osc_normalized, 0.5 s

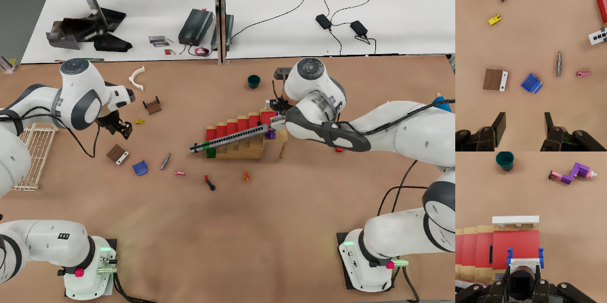R 469 -231 279, 28 -1 -96, -1 -100 1, 29. L 379 374 288, 0 0 -100, -37 -93 0, 51. Camera -157 -10 1206, 44 0 -90, -2 -100 -1

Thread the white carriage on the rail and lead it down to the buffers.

[0.001, 0.047, -0.026, 0.000, 0.000, 0.000, 1.00, 0.000, 0.000, 0.000, 0.000, 0.000, 0.000, -0.18]
